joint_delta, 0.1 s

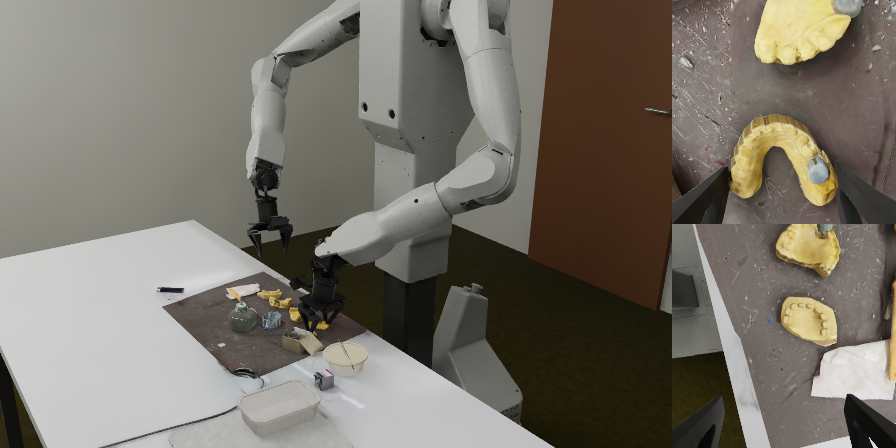R joints -36 -53 87 97 -18 -35 25, 380 -169 118, 4 27 -96, 99 -15 0, 74. L joints 18 34 -64 -76 -8 37 37, 414 126 16, 5 -18 -98, -98 -21 -1, 63. Torso joints -40. Base. Head 0 57. Camera 1298 1519 901, -53 -78 -34, -83 56 0

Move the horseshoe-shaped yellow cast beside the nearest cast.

R500500500500500500500501 L499499498502500498498514 B500500500 E500501
